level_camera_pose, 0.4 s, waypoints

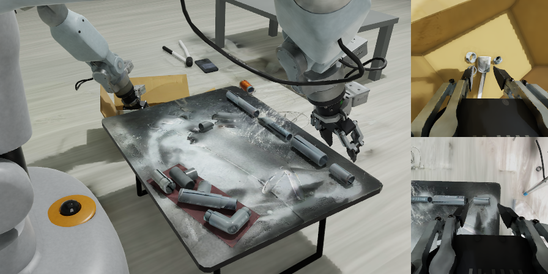R 287 480 690, 39 89 23, 50 1 -86, 63. L -220 772 1286, 32 91 26, 91 -22 -36, 42. Camera 823, 0 54 84, 100 0 0
R572620422539589523550501414063 L445693571532591526591478464042

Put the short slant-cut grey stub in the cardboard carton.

R572620422539589523550501413064 L454656565521596516575495434043
